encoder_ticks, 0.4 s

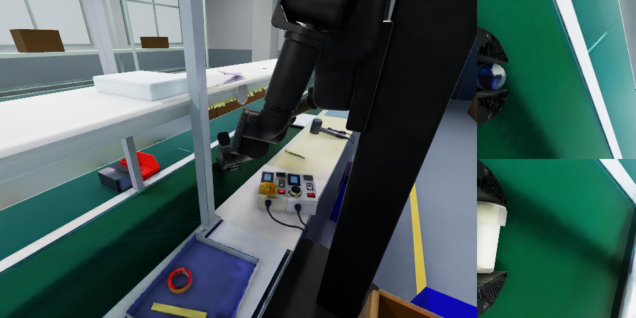R joints -17 -19 0 -45 -57 3 -42, 428 -559 8, 27 -61 -74, -91 -41 0, 80. L joints -20 7 -53 -52 23 5 6, 477 -40 15, 67 -44 -60, -55 -83 0, 33. Camera -151 784 595, 47 -76 -46, -85 -53 0
1851,1837,2052,1538,1404,2085,1568,80,1815,2129,1450,1457,2313,2104,2116,33

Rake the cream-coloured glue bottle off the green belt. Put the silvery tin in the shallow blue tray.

1850,1839,2050,1538,1403,2088,1568,39,1816,2130,1449,1454,2313,2104,2117,0
